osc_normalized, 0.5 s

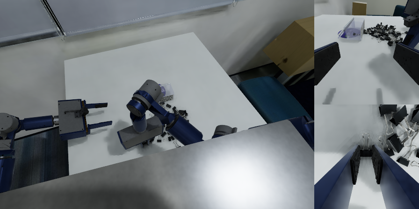R 322 -8 13, 1 0 -100, 19 -98 0, 17. L 464 124 85, 12 -93 -35, -99 -12 0, 86. Base. Head -14 58. Camera 117 -14 655, 51 -13 -85, -24 -97 0

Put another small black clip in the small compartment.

[0.146, -0.064, 0.290, -0.011, 0.006, -0.002, 0.81, 0.000, 0.000, 0.000, 0.000, 0.000, 0.000, -1.00, 0.000, 0.000, 0.000, 0.000, 0.000]
